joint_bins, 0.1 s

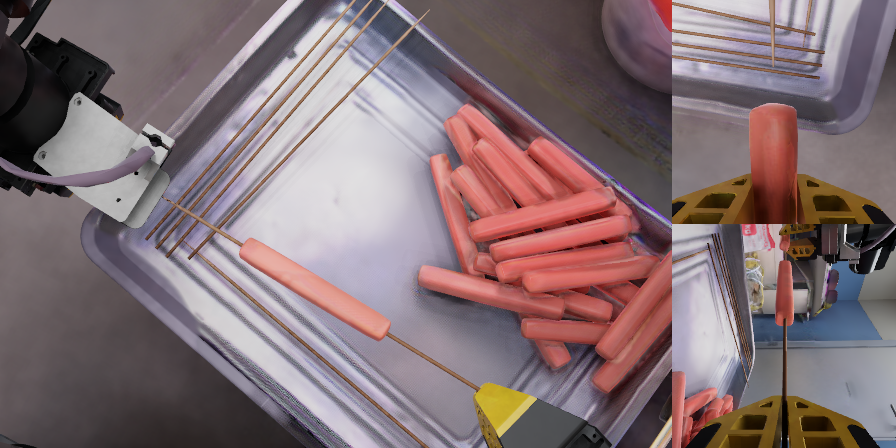R joints -1 62 10 50 -69 -91, 228 -75 381, 35 94 0, 1 0 100, 1. L joints 12 86 84 -84 9 109, 266 262 383, 10 -14 -99, -99 10 -12, 17. Camera 146 2 1001, 23 11 -97, 43 -90 0

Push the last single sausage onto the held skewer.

128 128 128 128 128 128 0 126 127 127 128 128 126 36
